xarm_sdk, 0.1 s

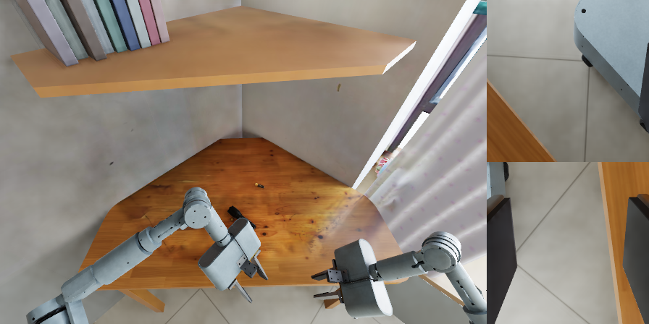R 456 -213 98, 4 50 -86, 100 -9 -1, 41. L 453 -28 128, -37 -44 -82, -76 65 -1, 62. Base. Head 0 46. Camera 299 1 776, 69 0 -72, 0 -100 0
right.set_servo_cartesian([456.4, -213.0, 97.9, -179.5, -30.2, 84.5])
right.set_gripper_position(399)
left.set_servo_cartesian([453.3, -27.9, 128.2, -179.4, -35.2, -131.0])
left.set_gripper_position(596)
base.move(0.0, 0.0, 0.0)
head.move(0.0, 46.0)

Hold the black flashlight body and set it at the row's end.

right.set_servo_cartesian([456.2, -213.3, 97.7, -179.5, -30.2, 84.4])
right.set_gripper_position(390)
left.set_servo_cartesian([453.4, -28.1, 128.3, -179.3, -35.2, -130.9])
left.set_gripper_position(584)
base.move(9.9, 1.7, 0.0)
